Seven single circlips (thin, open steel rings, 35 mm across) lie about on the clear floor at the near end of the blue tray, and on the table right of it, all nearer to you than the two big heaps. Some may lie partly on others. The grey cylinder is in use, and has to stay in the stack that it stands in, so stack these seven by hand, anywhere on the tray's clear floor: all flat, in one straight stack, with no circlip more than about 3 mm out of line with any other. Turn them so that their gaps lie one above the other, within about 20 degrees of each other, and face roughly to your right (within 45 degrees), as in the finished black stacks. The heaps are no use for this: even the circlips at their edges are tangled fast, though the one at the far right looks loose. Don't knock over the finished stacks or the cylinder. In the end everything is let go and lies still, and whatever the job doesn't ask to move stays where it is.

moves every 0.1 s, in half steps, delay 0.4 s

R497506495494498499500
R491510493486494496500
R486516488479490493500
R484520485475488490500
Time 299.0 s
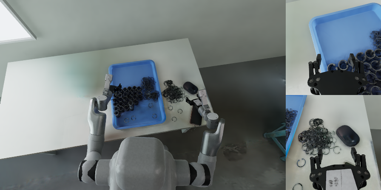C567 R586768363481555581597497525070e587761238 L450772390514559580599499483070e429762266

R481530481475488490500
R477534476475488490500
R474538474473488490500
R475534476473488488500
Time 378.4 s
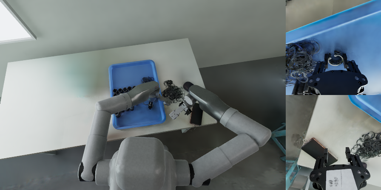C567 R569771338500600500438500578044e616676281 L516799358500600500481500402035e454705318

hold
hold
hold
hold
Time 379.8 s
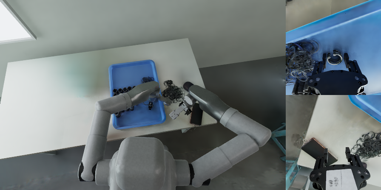C567 R569771338500600500438500578044e616676281 L516797357500600500481500402043e453703319

L488482500502540500500
L490482499500540500500
L490482500500540502500
L490484500500540502500
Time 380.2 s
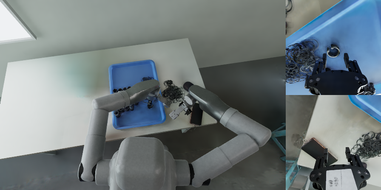C567 R569771338500600500438500578044e616676281 L515790357500600500455500410043e451697319

L492486501500540500500
L490488500500540500500
L490488500502540500500e498474498
L492488501502540500500e500474498
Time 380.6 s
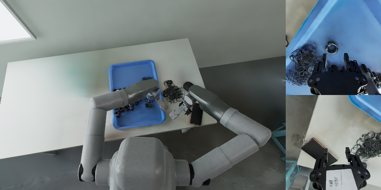C567 R569771338500600500438500578044e616676281 L514788356500600500434500425043e450693319

L491490503502540502500
L494492501500540502500
L498494500500522500500
L500496502
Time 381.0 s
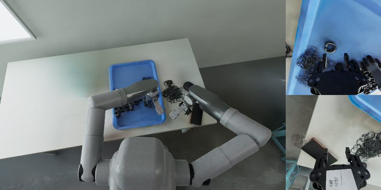C567 R569771338500600500438500578044e616676281 L513786356500600500414500448043e449690319

hold
hold
L497498504
L497498504
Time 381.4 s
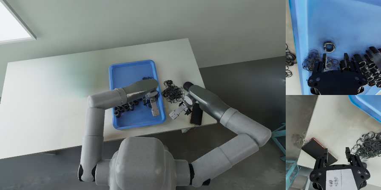C567 R569771338500600500438500578044e616676281 L512785355500600500405500468043e449687319

hold
hold
hold
hold
L506510503
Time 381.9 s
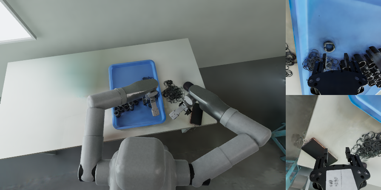C567 R569771338500600500438500578044e616676281 L512784356500600500406500467043e449688319

L509520505500502500500
L514528504498504500500
L512526504498506500500
L508518503
L508514501
L508514501500502500500
L508514499
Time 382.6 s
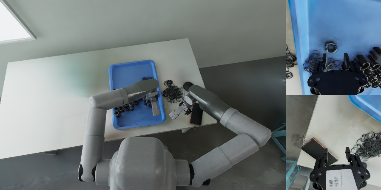C567 R569771338500600500438500578044e616676281 L514788357500600500405500469043e451690319

L506514499500504500500
L508514501
L506512499
L506508499
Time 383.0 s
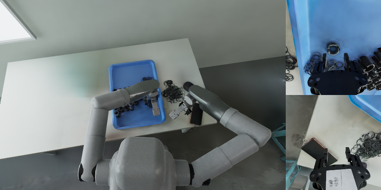C567 R569771338500600500438500578044e616676281 L514790358500600500405500470043e453692319

L504506499
L502504498
L503502496
L503502496
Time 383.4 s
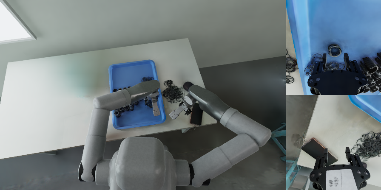C567 R569771338500600500438500578044e616676281 L515792358500600501404500471043e454693319

hold
hold
hold
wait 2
L500508500
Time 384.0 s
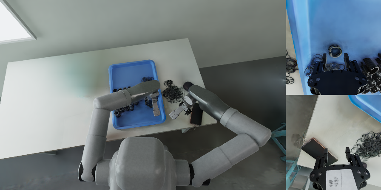C567 R569771338500600500438500578044e616676281 L516793358500600501404500471043e455694319

L500516498498502500500
L500518498
L500516500
L500516502
L498512502
L498510500
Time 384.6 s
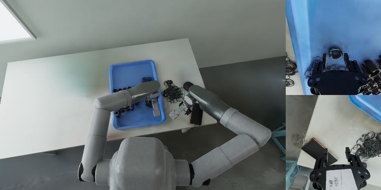C567 R569771338500600500438500578044e616676281 L516795358500600500404500472043e455695319

L500512500
L500512502
L500508502
hold
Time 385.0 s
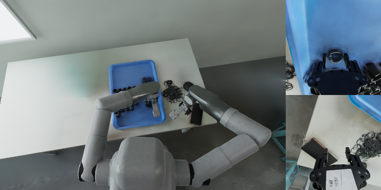C567 R569771338500600500438500578044e616676281 L516798358500600500404500472043e456697319

Le494510499
Le494510501
hold
hold
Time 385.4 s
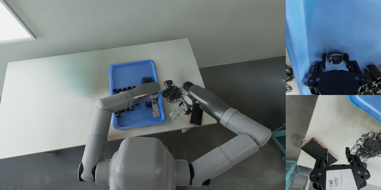C567 R569771338500600500438500578044e616676281 L516799358500600499404500472043e456698319

hold
hold
hold
L500500500502500500495
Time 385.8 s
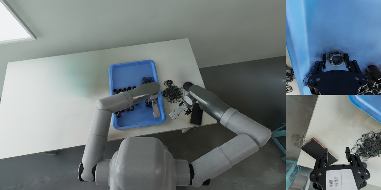C567 R569771338500600500438500578044e616676281 L516799358501600499404500473043e456699319

L500500500502500500495
L500500498500500500495
L500500498500500500495
L500500500500500500495
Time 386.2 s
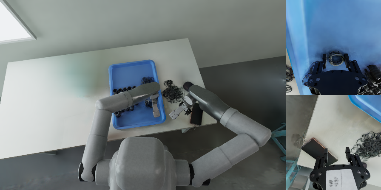C567 R569771338500600500438500578044e616676281 L516799358500600500404500472042e456699319

L500500500500500500495
L500500500500500500495
L500500500500500500495
L500500500500500500495
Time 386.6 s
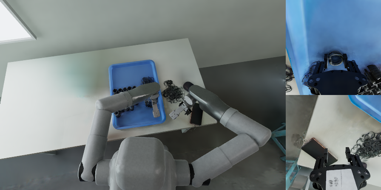C567 R569771338500600500438500578044e616676281 L516799358500600500404500472036e456699319

L500500500500500500508
hold
hold
hold
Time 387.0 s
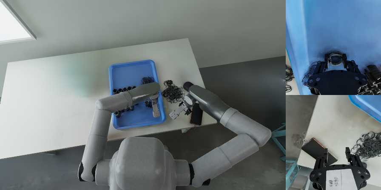C567 R569771338500600500438500578044e616676281 L516800358500600500404500472034e456699319

L500500500500500500514
L500500500500500500509
L500500500500500500505
hold
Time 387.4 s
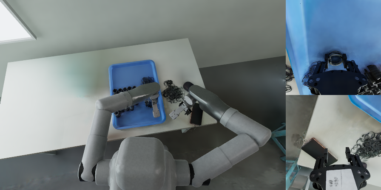C567 R569771338500600500438500578044e616676281 L516800358500600500404500472034e456699319

hold
hold
hold
hold
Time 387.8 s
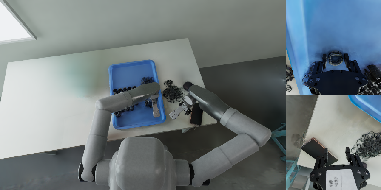C567 R569771338500600500438500578044e616676281 L516799358500600500404500472043e455699319

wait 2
L498476500
L498452500
L498452502500518500500
L498468502502534500500
L494478499502540500500
L492480499500540500500
L492482499500540500500
L492484499500540500500
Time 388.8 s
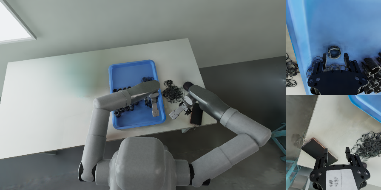C567 R569771338500600500438500578044e616676281 L515793358500600500402500480043e454695319

L492484499500542500500
L492486499502540500500
L494488499500540500500e486506502
L494488497500540500500e486512502
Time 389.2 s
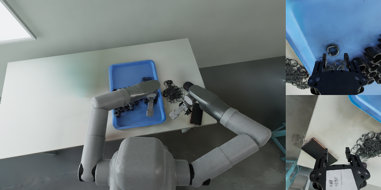C567 R569771338500600500438500578044e616676281 L514789357500600500401500510043e452691319

L499490496498538498500
L499490494498540500500
L499492496500540500500
L501494496500540500500
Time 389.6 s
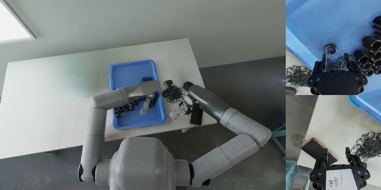C567 R569771338500600500438500578044e616676281 L512786357499600501409499542043e450690319

L501498494498524500500
L505500495496506497500
hold
hold
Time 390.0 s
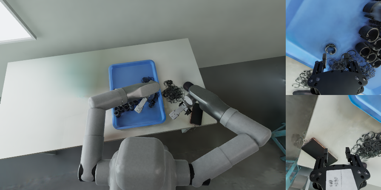C567 R569771338500600500438500578044e616676281 L512784357499600501426498567043e449692319

hold
hold
hold
hold
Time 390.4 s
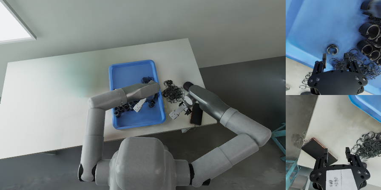C567 R569771338500600500438500578044e616676281 L512785356500600500428500569043e448693319

hold
hold
hold
hold
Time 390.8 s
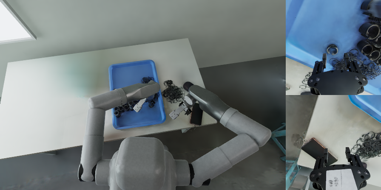C567 R569771338500600500438500578044e616676281 L512784356500600500428500569043e448693319

hold
hold
hold
hold
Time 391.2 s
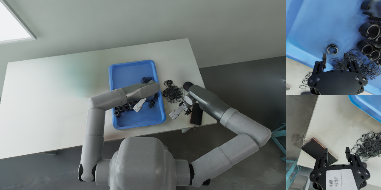C567 R569771338500600500438500578044e616676281 L512784356500600500428500569043e448693319

done
